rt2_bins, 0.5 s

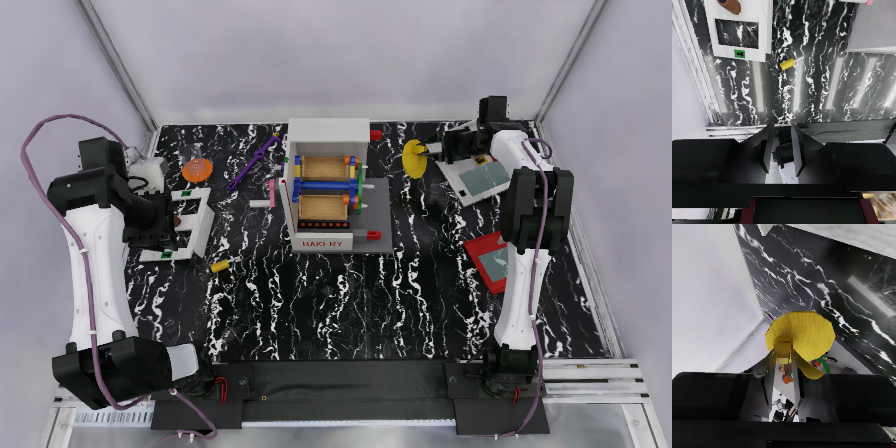R 550 -204 113, 47 58 -67, -76 -12 -64, 21. L 210 345 245, 36 -9 -93, 2 -99 11, 26. Camera -183 11 959, 52 1 -86, 0 -100 -1

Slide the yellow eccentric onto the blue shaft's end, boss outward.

0 125 145 145 160 62 155 255 128 128 128 128 128 128 179
